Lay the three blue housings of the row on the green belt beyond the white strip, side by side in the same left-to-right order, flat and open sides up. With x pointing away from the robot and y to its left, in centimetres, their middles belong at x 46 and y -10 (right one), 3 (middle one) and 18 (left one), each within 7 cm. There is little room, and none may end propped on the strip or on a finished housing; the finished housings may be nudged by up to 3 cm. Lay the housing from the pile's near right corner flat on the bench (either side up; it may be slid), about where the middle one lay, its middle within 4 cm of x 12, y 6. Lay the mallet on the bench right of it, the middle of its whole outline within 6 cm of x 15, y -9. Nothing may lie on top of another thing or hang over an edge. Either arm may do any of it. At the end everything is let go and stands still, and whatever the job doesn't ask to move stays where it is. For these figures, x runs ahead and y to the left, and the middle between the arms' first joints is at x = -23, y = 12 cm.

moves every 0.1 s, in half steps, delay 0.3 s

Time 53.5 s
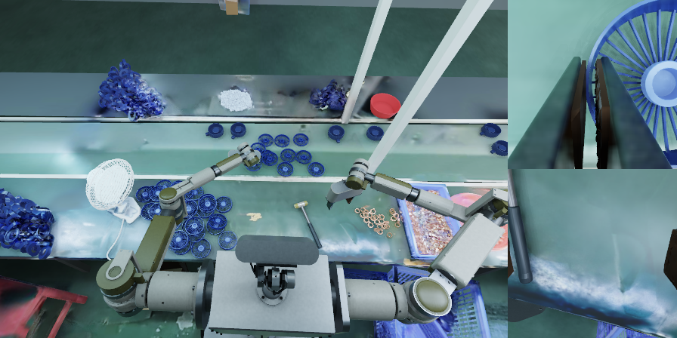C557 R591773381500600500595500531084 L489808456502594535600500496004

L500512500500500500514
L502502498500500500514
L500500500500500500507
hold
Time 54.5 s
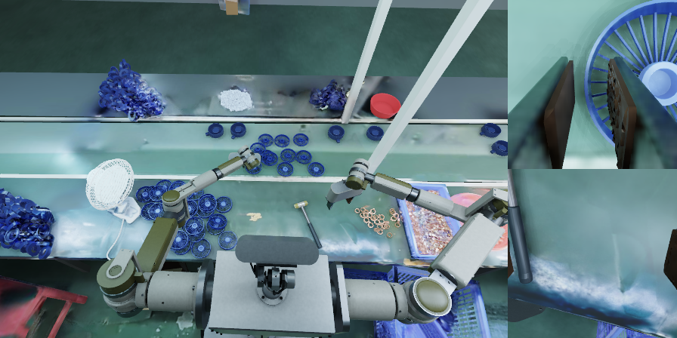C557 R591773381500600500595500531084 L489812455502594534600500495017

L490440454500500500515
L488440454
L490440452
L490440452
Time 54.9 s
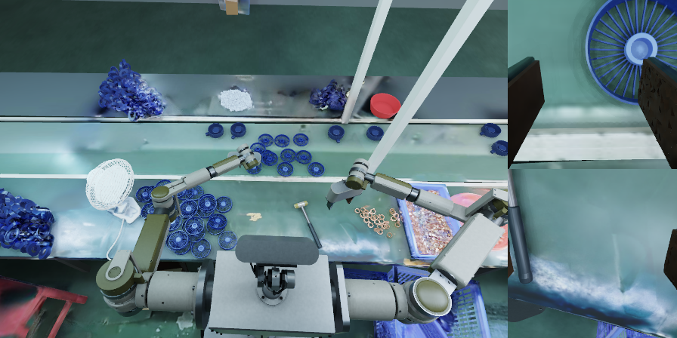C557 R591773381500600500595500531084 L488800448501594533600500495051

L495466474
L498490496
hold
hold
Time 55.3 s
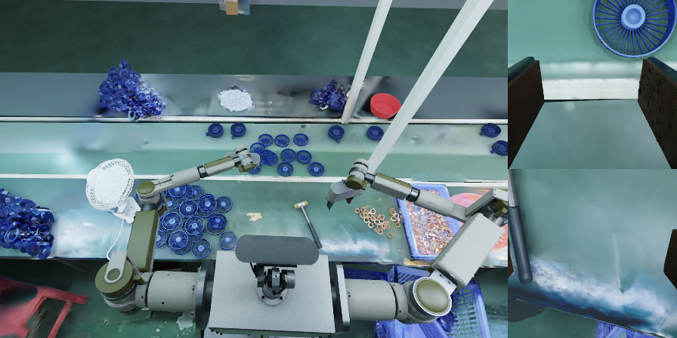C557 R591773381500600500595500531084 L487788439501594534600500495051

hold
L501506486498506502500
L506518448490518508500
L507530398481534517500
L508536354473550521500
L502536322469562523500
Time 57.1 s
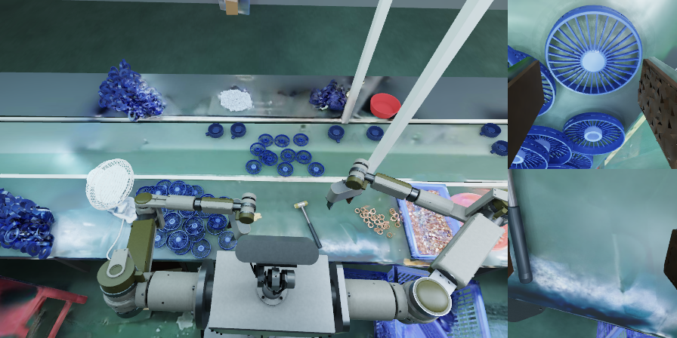C557 R591773381500600500595500531084 L474796356474596492530500405051

L490504496
L480510493
L476512491
L476514491
L476514491
L476512491
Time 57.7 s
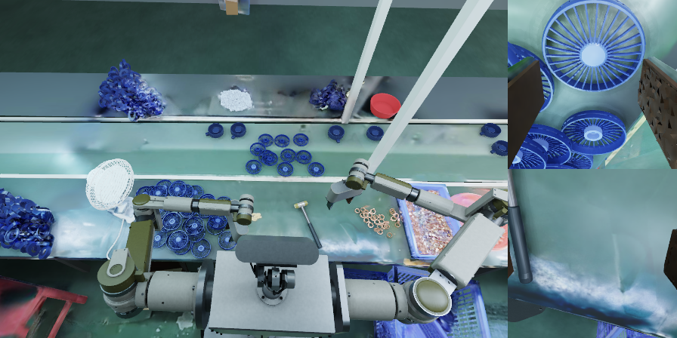C557 R591773381500600500595500531084 L471797355474596492530501405051

L474512491
L478510493
L480510493
L478512493
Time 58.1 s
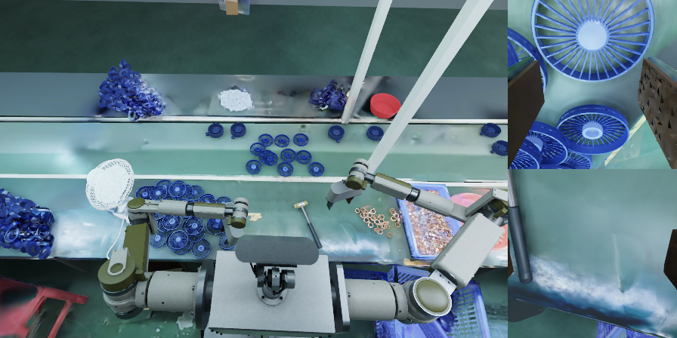C557 R591773381500600500595500531084 L466800353474596492530501405051

L476514491
L474514491
L474512491
L476512491
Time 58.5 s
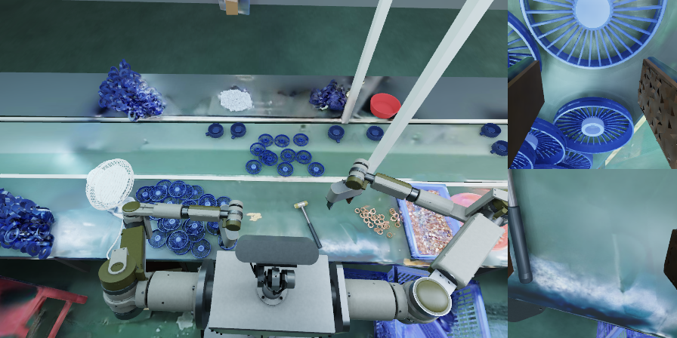C557 R591773381500600500595500531084 L461802352474596492530501405051

L476512491498498500500
L480510493
L488518497
L494526498
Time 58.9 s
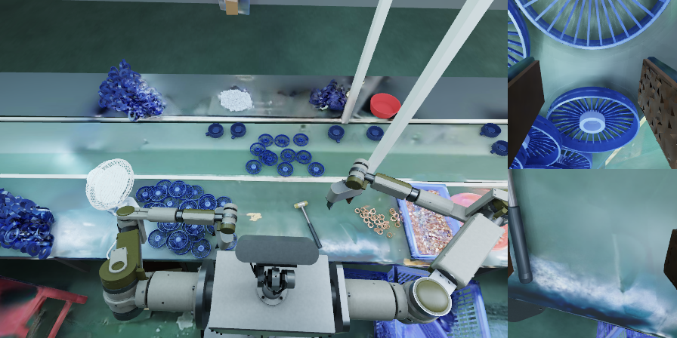C557 R591773381500600500595500531084 L456805350474596492531500405051

L496528496
L496526498
L510516502
L522504505500502500500
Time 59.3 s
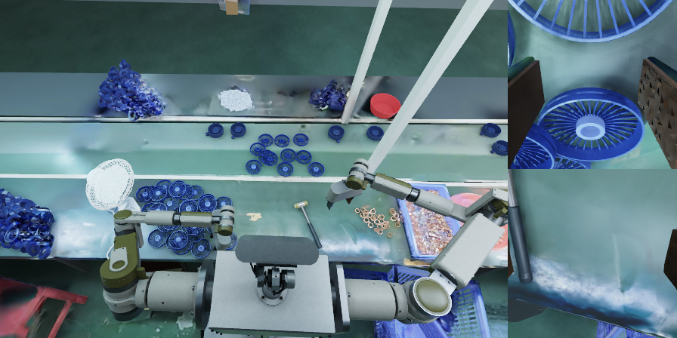C557 R591773381500600500595500531084 L454809349474596492531500405051

L528500507500504500500
L528500509500504500500
L528500509500504500500
L528500509
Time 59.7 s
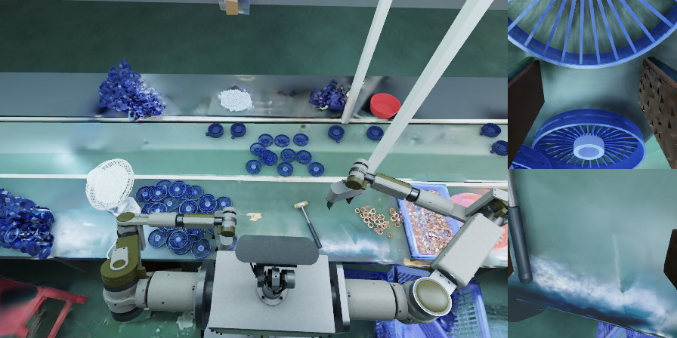C557 R591773381500600500595500531084 L458811350474596491530499404051

L530500507500504500500
L524500505
L524500505500504500500
L526498507
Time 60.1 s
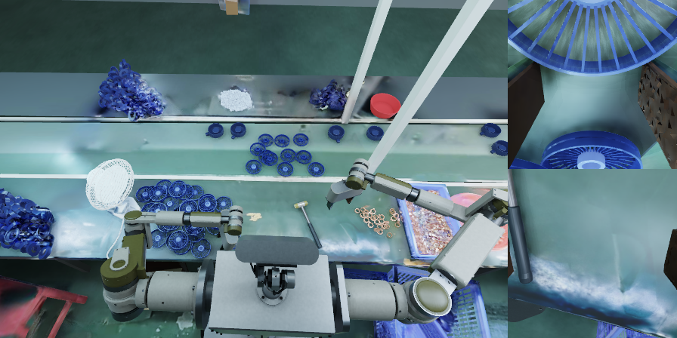C557 R591773381500600500595500531084 L463812352473596492527499404051

L528498507
L528500507500502500500
L528500507
L528500507500502498500
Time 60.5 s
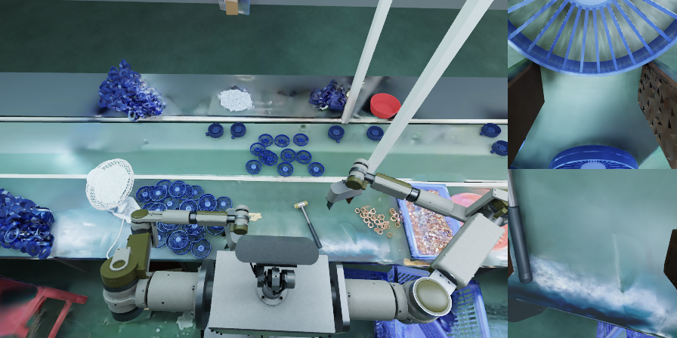C557 R591773381500600500595500531084 L469811353473596492526500403051

L528500507502504500500
L524500505
L526500505
L526500505
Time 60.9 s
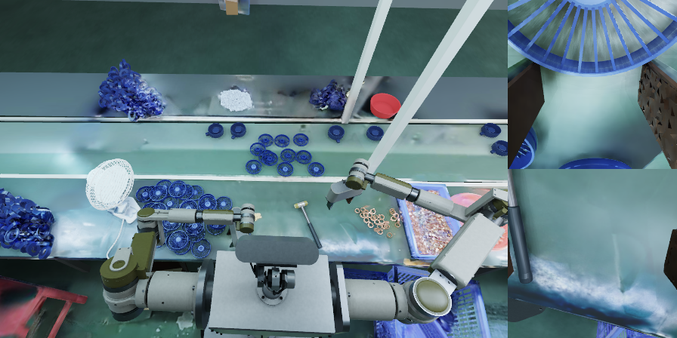C557 R591773381500600500595500531084 L474811355473596493524500403051

L528500505
L530498507500502498500
L530498507
L528500507
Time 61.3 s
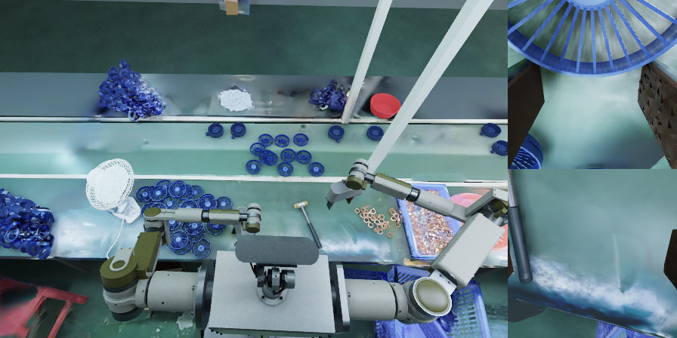C557 R591773381500600500595500531084 L479812356473596494523500403051

L528500505
L524500505500502500500
L524500505
L526500505
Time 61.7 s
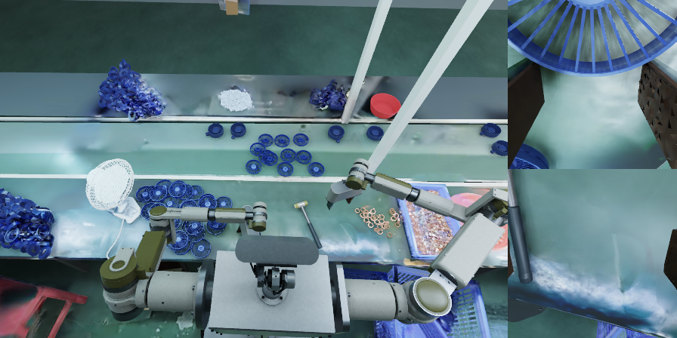C557 R591773381500600500595500531084 L485812357473596494523500403051

L528500505
L530500505
L530498507
L530498507500502500500
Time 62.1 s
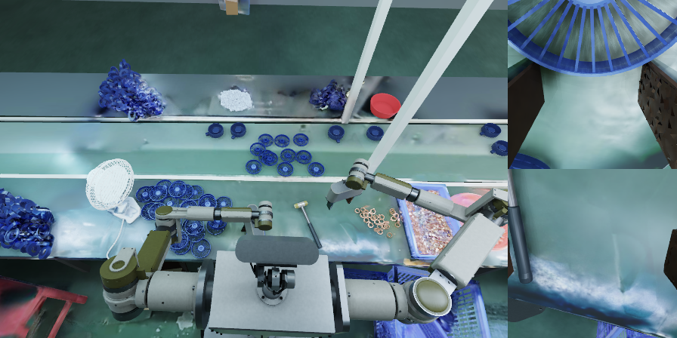C557 R591773381500600500595500531084 L490812358473596494522500402051

L528500505
L524500503
L524500505
L528500507
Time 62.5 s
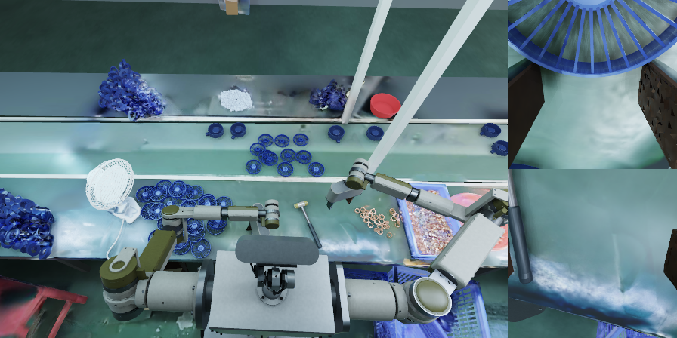C557 R591773381500600500595500531084 L496812360473596494521500402051

L530498505
L530498505
L528500505
L528500505
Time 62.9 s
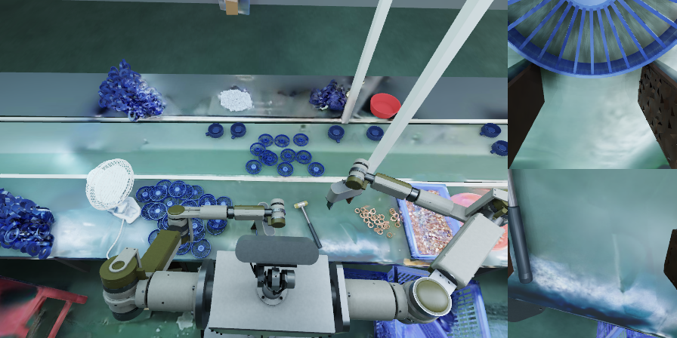C557 R591773381500600500595500531084 L502812361473596494521500402051

L528500505
L526498505
L526498505
L528500505
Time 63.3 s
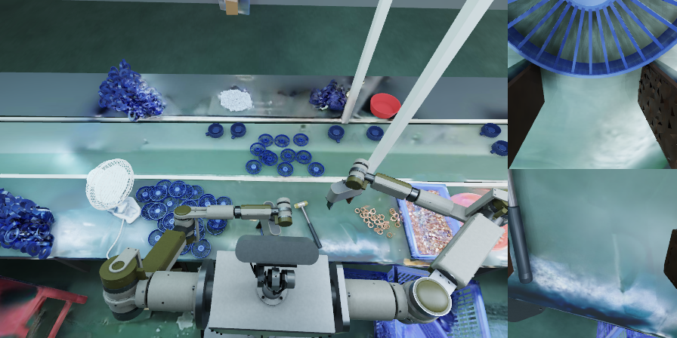C557 R591773381500600500595500531084 L507812362473596494521500402051

L530500505
L524500505
L510478502
L498454498
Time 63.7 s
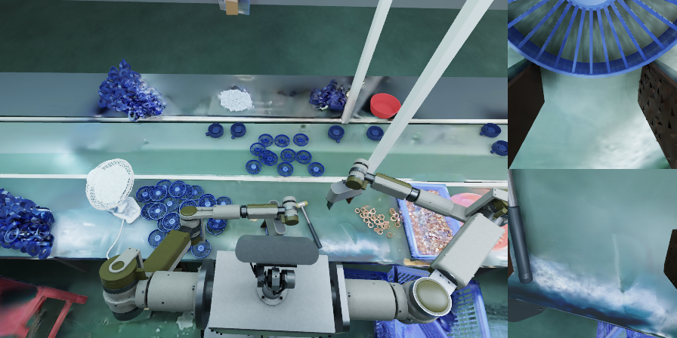C557 R591773381500600500595500531084 L513812363473596494521500402051

L468432495
L442420491
L432416493
L432414493
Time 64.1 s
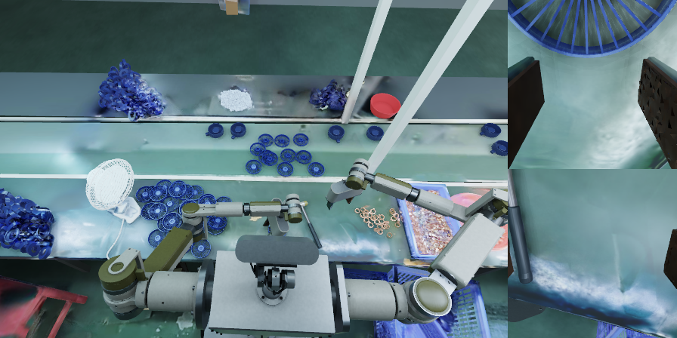C557 R591773381500600500595500531084 L512803362473596494521499402051

L430414493
L430414491
L460450498
L488486503
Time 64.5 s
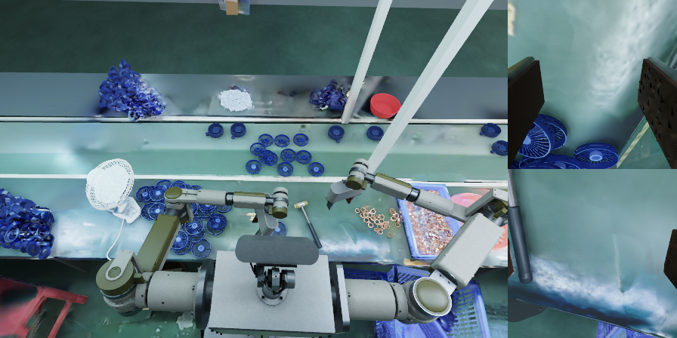C557 R591773381500600500595500531084 L498785359473596494520499402051

hold
hold
hold
hold
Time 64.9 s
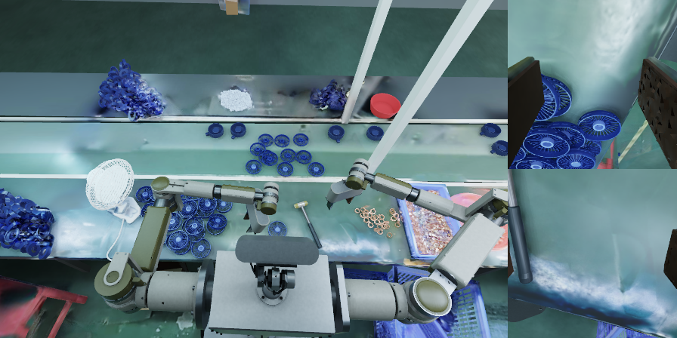C557 R591773381500600500595500531084 L493779360473596495520501402051

hold
hold
hold
hold
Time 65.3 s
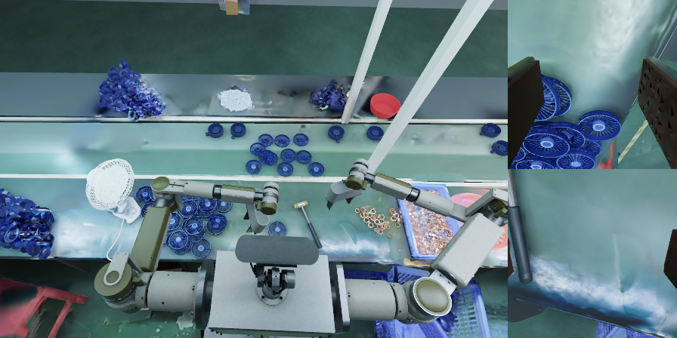C557 R591773381500600500595500531084 L493779360473596495521501402051

hold
hold
hold
hold
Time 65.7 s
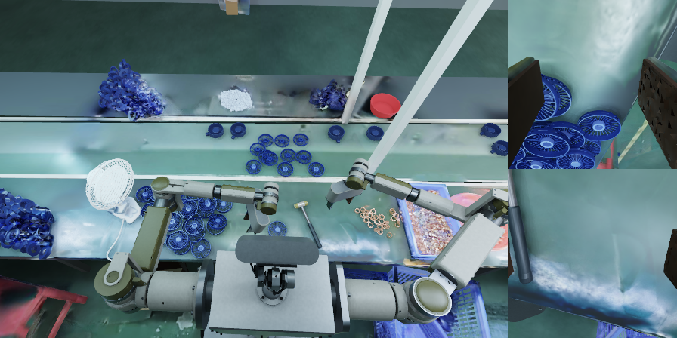C557 R591773381500600500595500531084 L493779360473596495521501402051

done
